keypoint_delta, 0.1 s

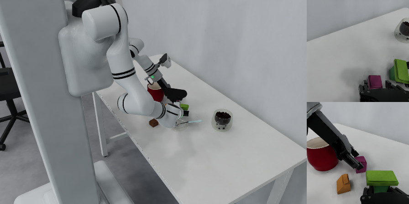R 136 763 1048, 23 56 80, 96 -1 -27, 31. L 103 733 1132, 57 82 -4, -7 0 -100, 49. Camera 780, 0 56 83, 100 0 0

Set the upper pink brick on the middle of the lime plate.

R500500500512500497488500504 L507507502501499493503499502
